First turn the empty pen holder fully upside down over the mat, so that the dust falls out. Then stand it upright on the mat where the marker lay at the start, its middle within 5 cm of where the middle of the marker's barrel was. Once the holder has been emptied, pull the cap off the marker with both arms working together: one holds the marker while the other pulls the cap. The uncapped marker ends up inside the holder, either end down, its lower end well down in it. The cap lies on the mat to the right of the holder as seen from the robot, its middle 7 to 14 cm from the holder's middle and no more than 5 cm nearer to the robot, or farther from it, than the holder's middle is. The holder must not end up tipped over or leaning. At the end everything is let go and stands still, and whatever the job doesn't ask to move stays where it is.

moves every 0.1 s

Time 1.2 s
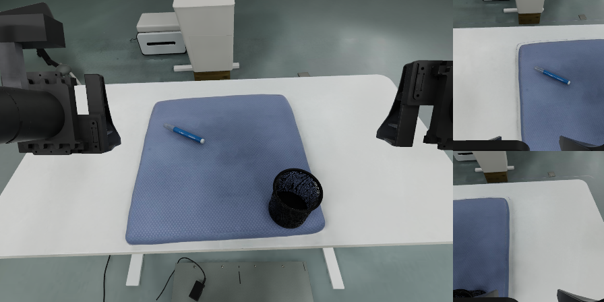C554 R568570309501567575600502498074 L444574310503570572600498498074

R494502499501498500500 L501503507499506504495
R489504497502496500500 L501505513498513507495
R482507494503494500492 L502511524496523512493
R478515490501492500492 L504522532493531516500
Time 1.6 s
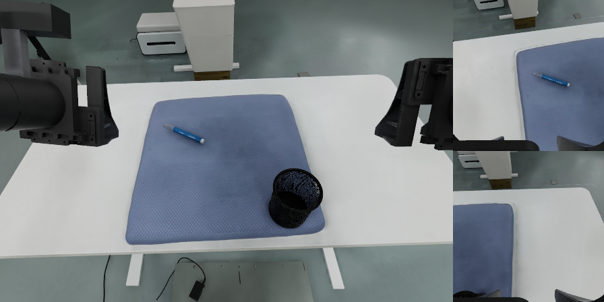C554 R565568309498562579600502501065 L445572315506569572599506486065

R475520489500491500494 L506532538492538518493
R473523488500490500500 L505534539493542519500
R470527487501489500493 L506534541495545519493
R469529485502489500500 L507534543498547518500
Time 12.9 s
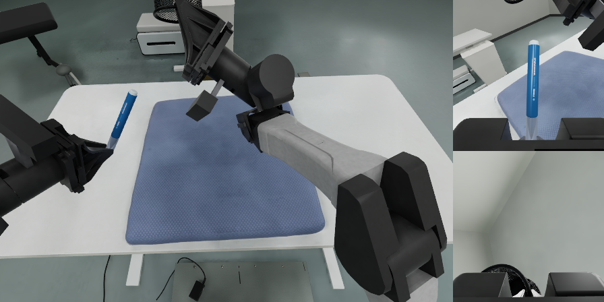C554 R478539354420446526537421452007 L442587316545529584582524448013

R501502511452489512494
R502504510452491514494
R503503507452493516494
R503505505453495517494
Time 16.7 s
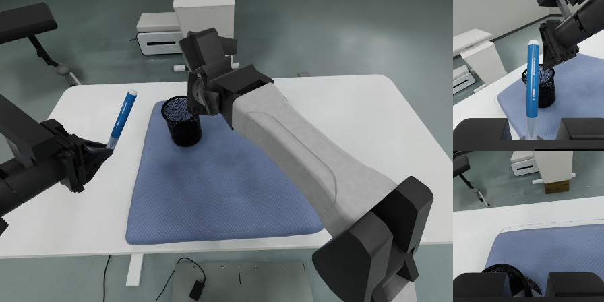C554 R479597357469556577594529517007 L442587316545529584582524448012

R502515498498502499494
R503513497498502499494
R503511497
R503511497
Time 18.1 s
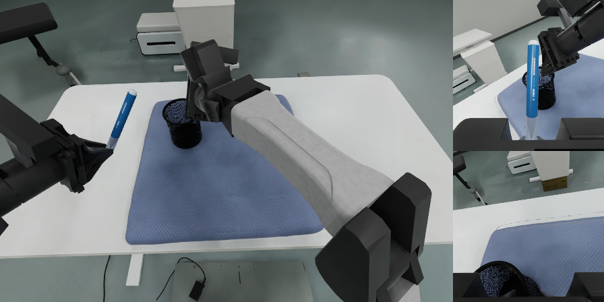C554 R479602357470557577594530514030 L442587316545529585582524448012

hold
hold
hold
R501488496501499499500
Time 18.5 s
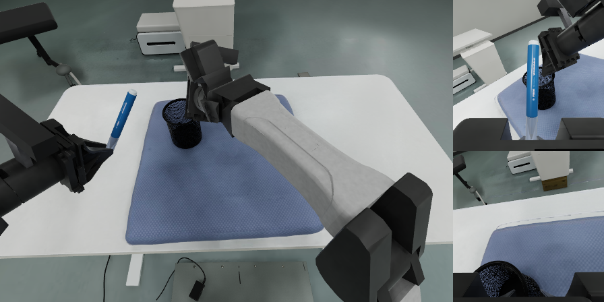C554 R479602356470557577594530514030 L442587316545529585582524448012

R503477492502499500500
R502458485504498503500
R500441481506497507500
R492425470506491515500
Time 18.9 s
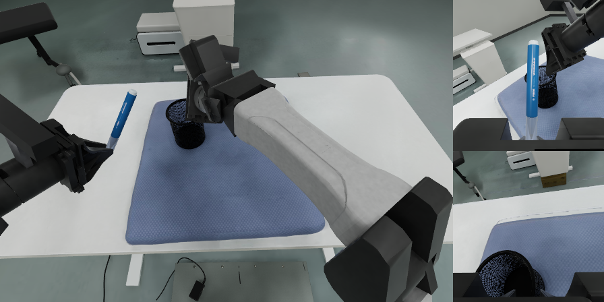C554 R480598351470559575594529516030 L442587316545529585582524448012

R484416461506485522500
R476419451503479528508
R470426445501475531508
R468440444498473529509
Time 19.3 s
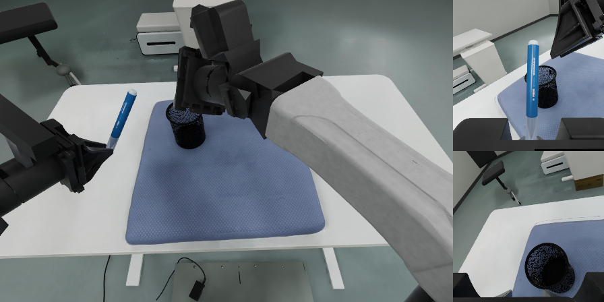C554 R475578337444547568581549533039 L442587316545529585582524448012

R468450447497474527500
R468459457497477523508
R470463464498481520505
R479469476499487515500
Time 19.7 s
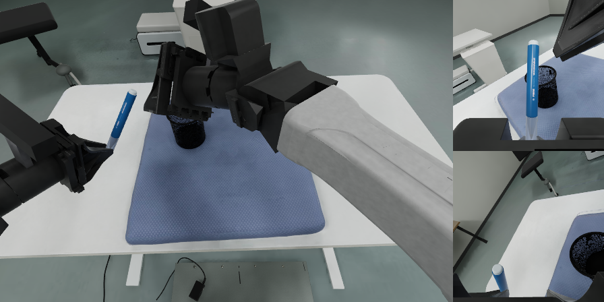C554 R467571327424536554563563545047 L442587316545529585582524448012

R490473484500492510500
R497474492501496508500
R499474496502498507500
R500474497503499506500
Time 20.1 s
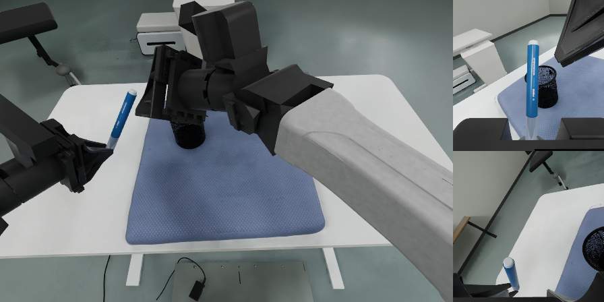C554 R464571324419535548557567547047 L442587316545529585582524448012

R501475498503500506500
R502476499503500505500
R502480499503500504500
R501487500
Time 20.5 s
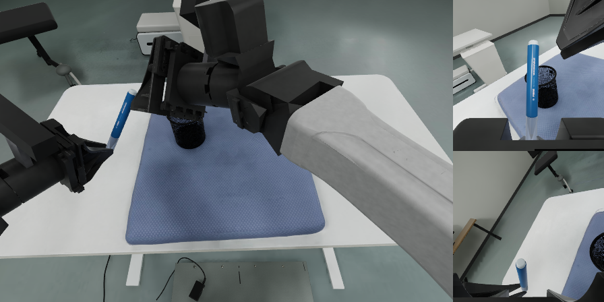C554 R464566323418531548554569549047 L442587316545529585582524448012

R500493502
R500496502
R500496502
R500497502
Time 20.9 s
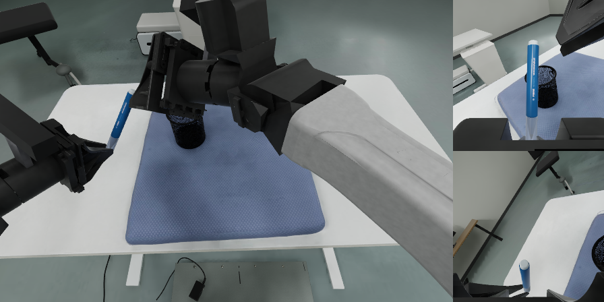C554 R464565322417529548553569549047 L442587316545529585582524448012

R499498501
hold
hold
R500503501
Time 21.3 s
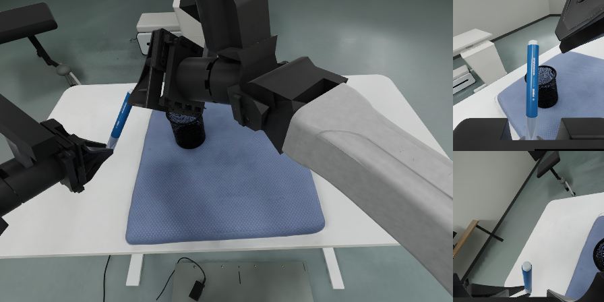C554 R464564323417529548553569550047 L442587316545529585582524448012

R500503501
R500503501
R500503501
R500503501
R500503501
R500503501
R500503501
R500503500
R490505504
R481508508499500500500
R475511514
R470520515497500499500
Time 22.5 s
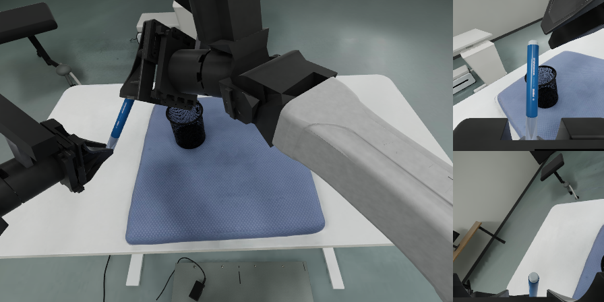C554 R459562325416525548551568552047 L442587316545529585582524448012

R473524513496500498500
R478523512495501498500
R487518509496502498500
R492513506497502499500
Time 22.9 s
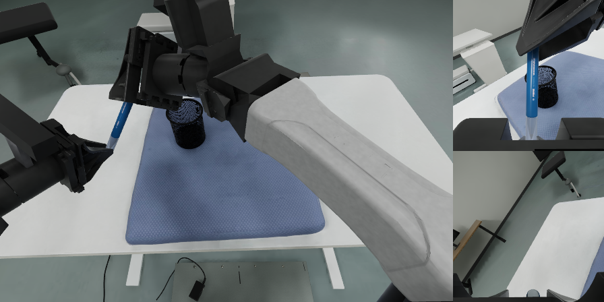C554 R454565328416526547551569552047 L442587316545529585582524448012

R495512503497502498500
R496512503497502498500
R495512502497501498500
R495514502496501498500
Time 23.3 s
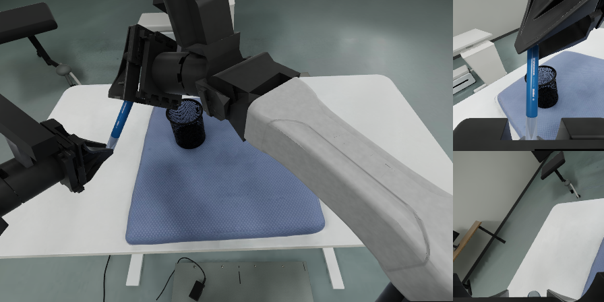C554 R454565328416526548551569552047 L442587316545529585582524448012

R496513502497501498460
R497510501498501499460
R499505501499501500468
R500502500499500500487
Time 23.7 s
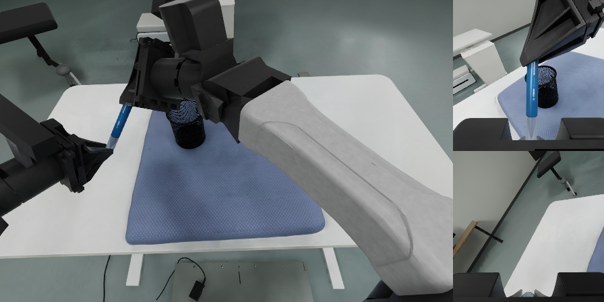C554 R453568329417529548553569550013 L442587316545529585582524448012

R500501499499500500488
R500501499499500500488
R503495502501501501490 L498504499499499500490
R507489505502503502490 L496508499497498500490
R512481510504505503490 L492516497495496500490
R517472513506506504490 L488524495493495500490
R520463515508508505490 L484532493492494500490
R525454518510510506490 L479540490490492500490
R529449520511511507490 L474549486488491500490
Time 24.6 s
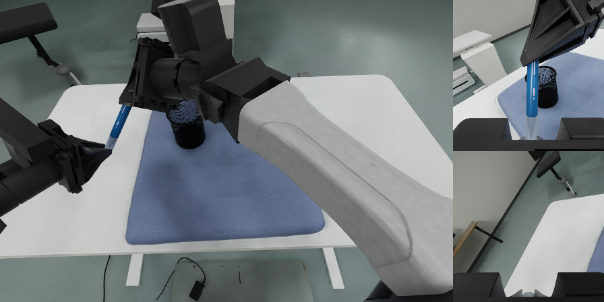C554 R452568329417529549553569549013 L441587315546528584581525448012

R533443523513512508490 L469558482486489500490
R537439527517513504490 L468561480486488500490
R538440525520513499490 L477551482489492500490
R531456520524510490490 L493527488495498500490
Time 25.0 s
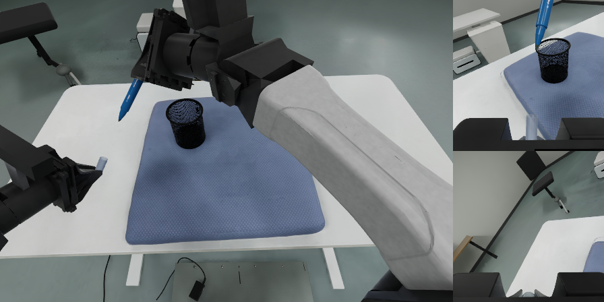C554 R459560337422522559556566549013 L432599311537536586587519455012

R527478522526510482490 L499517492
R527502529527511473490 L502513493
R528518536527512467490 L502512494
R526525535524510465490 L503512494
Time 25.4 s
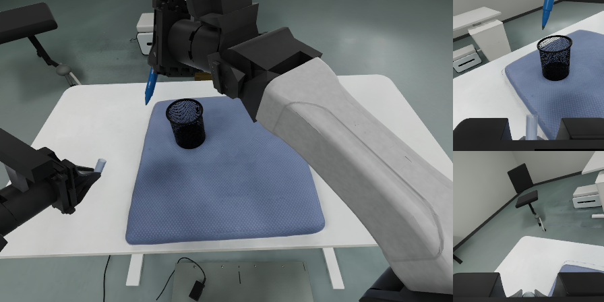C554 R466558345434522572574537556013 L431601311536537586587519455012

R522530532519509464490 L503512494
R517525522513507469490 L503509495
R512515513510505475490 L502504497
R509501507508503484490 L502501498
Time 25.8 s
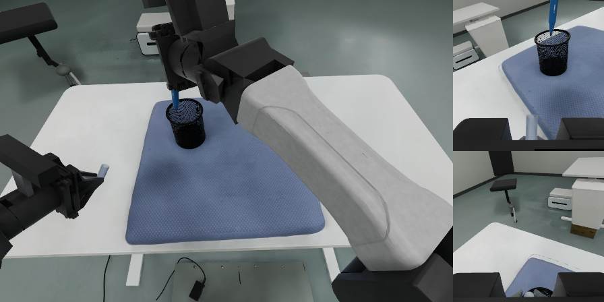C554 R470569350446533578584511554013 L431604310536539585587518455012

R506492505507501491490 L501500499
R506490504506501495490 L501498499
R505494504504500496490 L501498499
R504497503503500497490 L501498500
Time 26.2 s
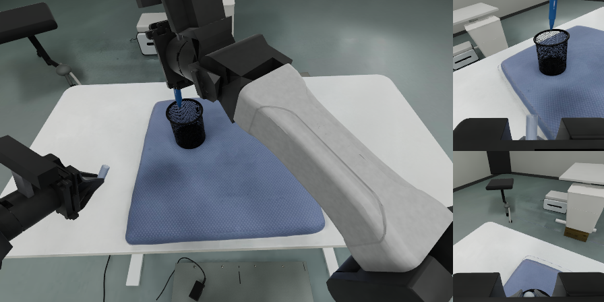C554 R470568351449533579585504553013 L431604309536539585587518454012

R503496503503500497490
R503497502502500498490
R502497502
hold
